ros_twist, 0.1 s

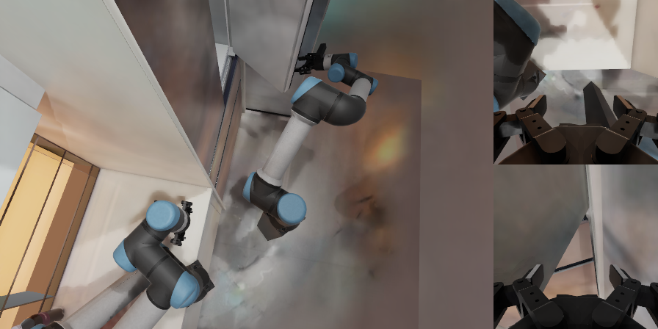R 591 -781 846, 72 51 -47, 49 -86 -18, 85. L 172 104 1100, 0 0 -100, 68 -73 0, 85. Camera -15 -25 2083, 24 -17 -96, -58 -81 0

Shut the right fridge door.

right_twist: {linear: {x: -0.042, y: 0.053, z: 0.003}, angular: {x: 0.00, y: 0.00, z: 0.00}}
right_gripper: {position: 0.085}
left_twist: {linear: {x: 0.000, y: 0.000, z: 0.000}, angular: {x: 0.00, y: 0.00, z: 0.00}}
left_gripper: {position: 0.085}
